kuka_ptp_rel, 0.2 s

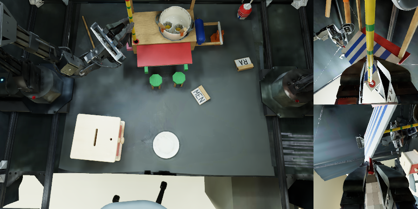R joints -62 -16 35 99 66 -11, 201 -125 368, -7 100 0, -18 -1 -98, 7. L joints 8 5 66 150 88 10, 160 126 233, 61 -75 25, 78 63 0, 11. Camera -239 26 818, 22 1 -97, 2 -100 -1

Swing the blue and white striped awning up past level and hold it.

R: PTP_REL {A1 0.03, A2 -0.07, A3 0.05, A4 0.00, A5 -0.14, A6 0.00}
R: GRIP(0.0)
L: PTP_REL {A1 0.01, A2 0.64, A3 -0.03, A4 0.01, A5 0.52, A6 -0.28}
L: GRIP(0.0)
